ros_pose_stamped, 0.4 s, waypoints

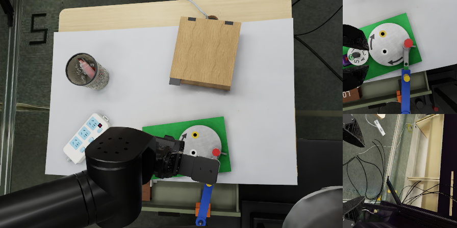R 486 -335 195, 79 22 -57, 27 -96 0, 92. L 107 318 136, -6 -12 -99, -98 20 3, 29. Camera 147 216 865, 10 17 -98, 3 -99 -17
right_pose: {position: {x: 0.4860, y: -0.3351, z: 0.1952}, orientation: {x: -0.878, y: -0.121, z: -0.459, w: 0.064}}
right_gripper: {position: 0.0924}
left_pose: {position: {x: 0.1072, y: 0.3178, z: 0.1359}, orientation: {x: 0.632, y: -0.772, z: 0.030, w: 0.062}}
left_gripper: {position: 0.0288}

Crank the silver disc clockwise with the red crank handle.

left_pose: {position: {x: 0.1028, y: 0.2888, z: 0.1460}, orientation: {x: 0.760, y: -0.642, z: 0.045, w: 0.091}}
left_gripper: {position: 0.0297}
